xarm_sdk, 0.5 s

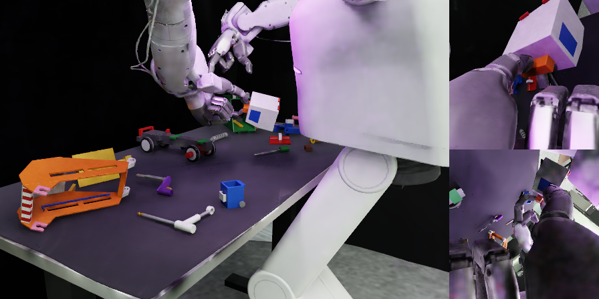R 430 -95 227, -54 27 -80, -72 -65 26, 89, tips -52 -44 202, -52 -148 200, -18 -75 99, 1 -78 91, 19 -87 80. L 309 32 171, -68 -71 -16, 34 -12 -93, 12, tips -39 85 193, -39 105 194, -17 75 101, 3 76 93, 21 82 84. Camera -227 922 338, 54 -80 -26, -83 -56 0
right.set_servo_cartesian([429.7, -94.9, 227.3, 162.0, 32.9, -57.9])
right.set_gripper_position(805)
right.move_thumb(-51.9, -43.9, 201.7)
right.move_index(-52.3, -148.1, 200.2)
right.move_middle(-17.5, -74.8, 99.2)
right.move_ring(1.1, -78.4, 90.6)
right.move_little(19.3, -86.8, 80.0)
left.set_servo_cartesian([309.2, 32.3, 171.0, -99.7, 19.0, 133.0])
left.set_gripper_position(109)
left.move_thumb(-39.3, 85.3, 193.0)
left.move_index(-38.9, 105.3, 193.5)
left.move_middle(-16.6, 74.7, 100.7)
left.move_ring(2.8, 75.6, 92.7)
left.move_little(20.6, 82.5, 84.1)

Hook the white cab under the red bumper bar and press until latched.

right.set_servo_cartesian([407.9, -79.7, 229.8, 166.5, 28.4, -45.7])
right.set_gripper_position(828)
right.move_thumb(-51.6, -44.7, 201.9)
right.move_index(-52.3, -148.0, 200.2)
left.set_servo_cartesian([309.1, 32.4, 170.9, -99.7, 18.9, 133.0])
left.set_gripper_position(0)
left.move_thumb(-39.4, 85.2, 193.1)
